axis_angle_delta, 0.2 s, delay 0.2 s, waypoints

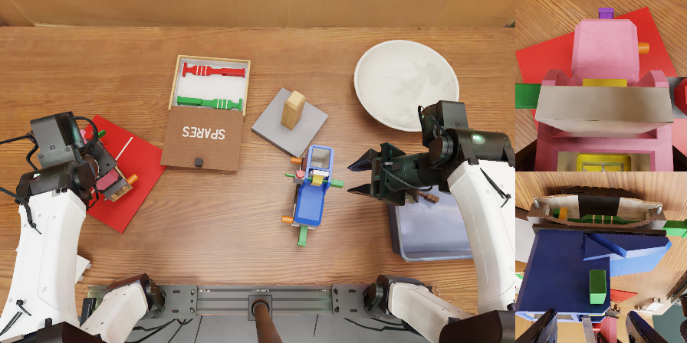R 237 -176 188, 10 58 -81, -99 17 -1, 44. L 282 377 155, 40 36 -84, 66 -75 -1, 54. Camera 55 23 816, 30 -1 -95, 0 -100 1

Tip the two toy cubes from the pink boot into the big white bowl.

right position: 0.0 0.0 0.1; rotation: -0.68 -0.09 -0.73 0.4; gripper: 4.4
left position: 0.6 0.2 2.8; rotation: 0.40 -0.90 0.19 2.8; gripper: 1.3
